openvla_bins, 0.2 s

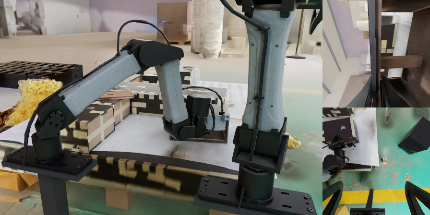R 303 -191 658, 14 71 69, 95 11 -30, 98. L 139 24 1015, 16 -22 96, -2 97 22, 14. Camera 430, 0 -95 -30

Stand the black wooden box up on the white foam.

128 128 128 128 128 128 255 129 127 128 129 128 127 0
